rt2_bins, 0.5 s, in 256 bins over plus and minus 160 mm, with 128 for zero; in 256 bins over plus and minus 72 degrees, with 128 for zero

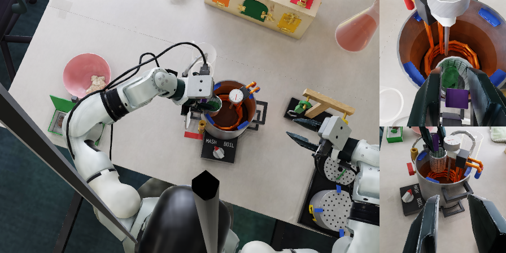R 306 -137 211, 13 90 -42, 99 -14 0, 26. L 314 58 138, 23 -74 -63, -96 -29 -1, 24. Camera 87 24 936, 18 7 -98, 38 -92 0

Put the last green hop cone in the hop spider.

0 128 128 128 128 128 128 175 127 134 144 129 128 129 183
